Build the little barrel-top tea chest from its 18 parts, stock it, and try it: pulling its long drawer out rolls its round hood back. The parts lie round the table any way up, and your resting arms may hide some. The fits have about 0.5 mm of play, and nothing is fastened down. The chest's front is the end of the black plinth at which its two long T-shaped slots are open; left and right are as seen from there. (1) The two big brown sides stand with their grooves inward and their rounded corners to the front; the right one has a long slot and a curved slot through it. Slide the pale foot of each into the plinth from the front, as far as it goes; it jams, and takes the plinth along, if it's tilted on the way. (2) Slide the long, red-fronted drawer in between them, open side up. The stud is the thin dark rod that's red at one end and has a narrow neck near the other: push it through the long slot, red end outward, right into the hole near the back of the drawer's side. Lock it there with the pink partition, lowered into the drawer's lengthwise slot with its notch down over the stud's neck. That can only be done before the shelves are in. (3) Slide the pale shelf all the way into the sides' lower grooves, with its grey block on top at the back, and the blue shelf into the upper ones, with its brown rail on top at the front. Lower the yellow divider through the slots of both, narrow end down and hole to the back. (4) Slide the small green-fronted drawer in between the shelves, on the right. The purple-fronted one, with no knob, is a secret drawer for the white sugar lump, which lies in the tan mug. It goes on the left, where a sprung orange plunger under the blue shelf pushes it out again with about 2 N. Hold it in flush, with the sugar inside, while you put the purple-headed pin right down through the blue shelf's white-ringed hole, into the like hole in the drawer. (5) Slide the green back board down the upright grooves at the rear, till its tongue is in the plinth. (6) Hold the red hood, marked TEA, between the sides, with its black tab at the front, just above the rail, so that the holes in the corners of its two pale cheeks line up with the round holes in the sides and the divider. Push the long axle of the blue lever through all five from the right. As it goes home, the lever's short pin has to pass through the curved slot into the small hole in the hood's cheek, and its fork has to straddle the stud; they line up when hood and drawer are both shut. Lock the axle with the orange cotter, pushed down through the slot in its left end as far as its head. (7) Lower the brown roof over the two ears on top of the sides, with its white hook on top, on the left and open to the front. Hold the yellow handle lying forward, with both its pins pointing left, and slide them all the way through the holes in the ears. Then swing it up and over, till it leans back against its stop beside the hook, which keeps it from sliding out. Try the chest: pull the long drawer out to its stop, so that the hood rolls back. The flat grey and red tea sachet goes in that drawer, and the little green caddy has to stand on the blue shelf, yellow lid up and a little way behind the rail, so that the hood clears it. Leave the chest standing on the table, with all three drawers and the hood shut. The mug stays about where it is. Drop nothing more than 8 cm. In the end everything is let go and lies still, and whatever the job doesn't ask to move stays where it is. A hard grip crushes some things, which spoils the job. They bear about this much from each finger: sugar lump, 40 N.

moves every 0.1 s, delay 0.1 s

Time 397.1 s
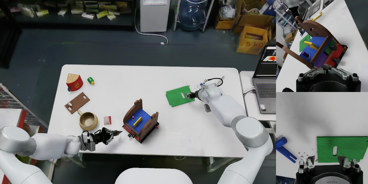C562 R575823414484586548405499470062e600703306 L473814351577549540502561421000e381696299

hold
hold
hold
hold
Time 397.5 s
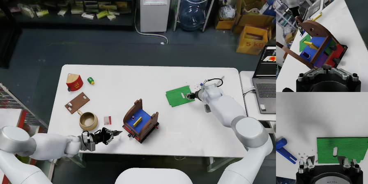C562 R575823414484586548405499470062e600704306 L473814351577549540502561421000e381696299

hold
R497508505
R496515508
R496517507
R499514507
R499509506
